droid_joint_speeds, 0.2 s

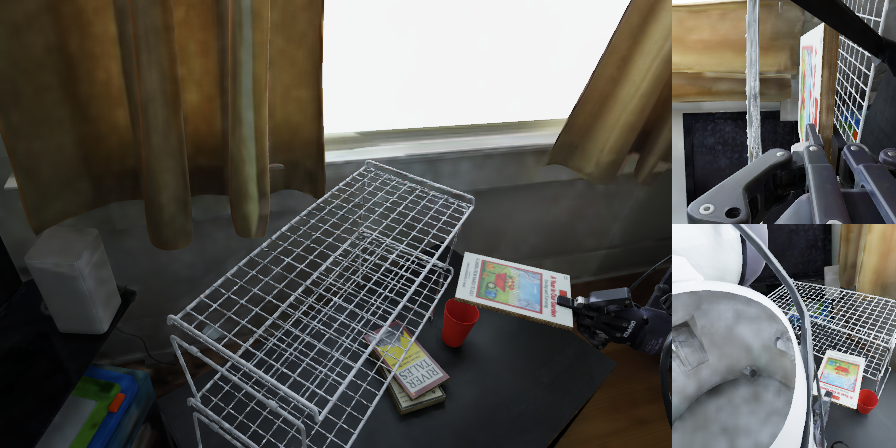R joints -44 51 -14 -130 82 81 89, 382 -143 310, 70 71 -4, -3 -3 -100, 10. Camera 39 451 869, 72 -32 -61, -35 -93 7

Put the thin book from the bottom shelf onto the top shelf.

[0.15, 0.03, -0.13, 0.00, 0.06, -0.11, -0.01, 1.00]
